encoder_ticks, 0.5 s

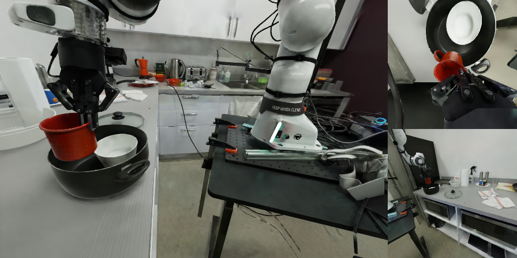R joints -18 21 49 -131 -12 149 -72, 458 312 199, -2 20 -98, -94 -34 -5, 5. Camera 178 559 360, 17 -88 -45, -97 -23 7
1842,2288,2600,561,1906,3746,1230,5

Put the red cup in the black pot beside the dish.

1803,2296,2619,575,1928,3716,1159,0
